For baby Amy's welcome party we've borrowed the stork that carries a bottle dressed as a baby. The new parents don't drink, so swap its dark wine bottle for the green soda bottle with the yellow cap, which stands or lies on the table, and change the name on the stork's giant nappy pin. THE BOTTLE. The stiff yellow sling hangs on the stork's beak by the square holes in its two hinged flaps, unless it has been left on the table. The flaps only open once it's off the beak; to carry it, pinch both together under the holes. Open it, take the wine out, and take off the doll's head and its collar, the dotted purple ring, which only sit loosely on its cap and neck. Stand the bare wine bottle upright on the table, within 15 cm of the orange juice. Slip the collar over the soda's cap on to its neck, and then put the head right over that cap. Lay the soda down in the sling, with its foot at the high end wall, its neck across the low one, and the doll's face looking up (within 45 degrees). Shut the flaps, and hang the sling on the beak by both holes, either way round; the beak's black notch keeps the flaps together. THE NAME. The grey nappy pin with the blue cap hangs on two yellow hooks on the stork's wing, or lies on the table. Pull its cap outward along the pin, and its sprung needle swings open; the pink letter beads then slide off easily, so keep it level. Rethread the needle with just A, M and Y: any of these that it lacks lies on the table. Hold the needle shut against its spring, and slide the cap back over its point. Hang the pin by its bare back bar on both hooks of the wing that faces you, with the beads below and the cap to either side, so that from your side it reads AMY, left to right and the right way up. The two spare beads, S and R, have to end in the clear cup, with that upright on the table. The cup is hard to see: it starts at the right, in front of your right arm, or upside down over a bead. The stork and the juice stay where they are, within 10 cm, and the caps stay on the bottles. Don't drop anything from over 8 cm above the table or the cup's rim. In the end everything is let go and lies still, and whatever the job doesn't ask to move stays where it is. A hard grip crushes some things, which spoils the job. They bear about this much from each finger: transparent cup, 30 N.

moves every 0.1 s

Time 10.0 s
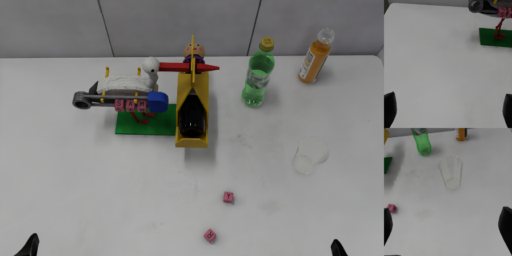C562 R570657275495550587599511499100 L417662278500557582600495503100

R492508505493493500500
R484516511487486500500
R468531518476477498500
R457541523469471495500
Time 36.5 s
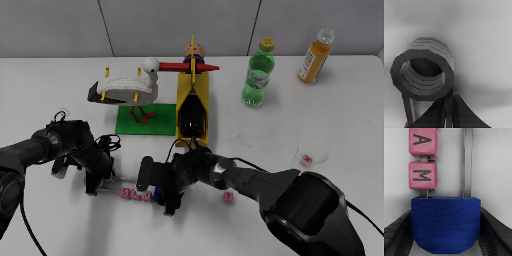C562 R480718317465594505514500599054 L447718326516599496515501599006

R521501497
R519501497
R517501497
R514500498
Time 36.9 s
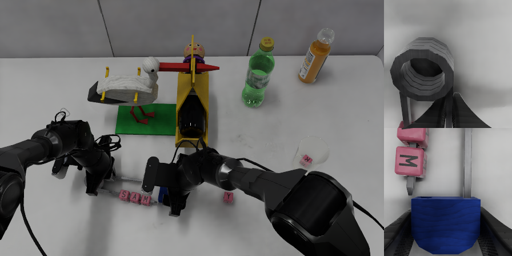C562 R482718317465593505514500599054 L447718326517599496514501599006

R512500498500499497490
R512500498500499497490
R512501498500499497490
R511500498499499497517
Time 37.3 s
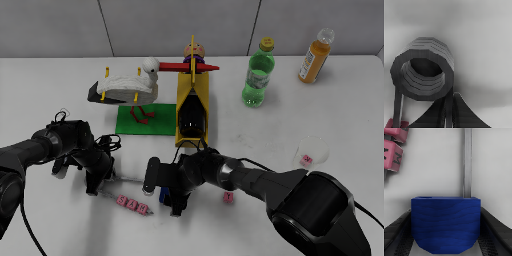C562 R483718317465594506513499599056 L447718326517599496514501599006

R509500498499499498517
R507500498499499498511
R504500498
hold
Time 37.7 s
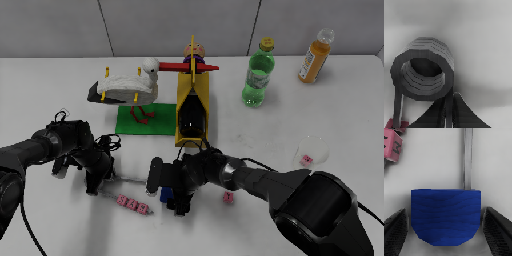C562 R485718317466594506513499599069 L447718326517599496514501599006

hold
hold
hold
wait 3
R506483500
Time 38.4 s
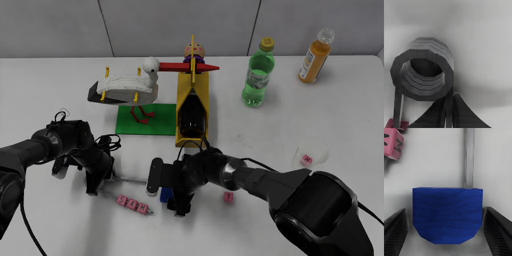C562 R485718316467594505512499599069 L447718326517599496514501599006

R513466500
R512471499
R507485499
R494494493500504500500
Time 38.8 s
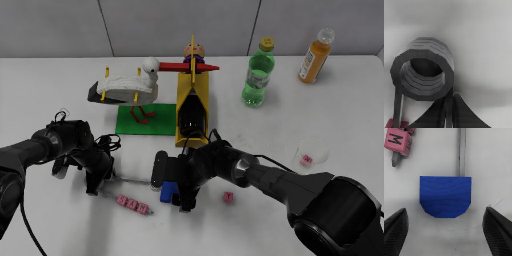C562 R488709316466594505513499599069 L447718326517599496514501599006

R484494488499507500500
R468493480500512500477
R454493474500515501477
R453498476501515502476
